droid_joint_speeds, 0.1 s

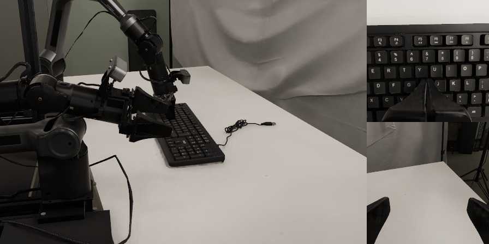R joints -7 -1 0 4 21 0, 177 -337 192, 95 -20 -25, -23 -97 -8, 100. L joints -27 110 -60 5 30 -27, 330 109 31, 25 -4 -97, -18 -98 0, 0. Camera -41 -1103 475, 30 89 -34, 95 -32 0

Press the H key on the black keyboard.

[0.00, 0.00, 0.00, 0.00, 0.00, 0.00, 0.00, 0.08, -0.32, 0.10, -0.02, 0.06, 0.02, 1.00]
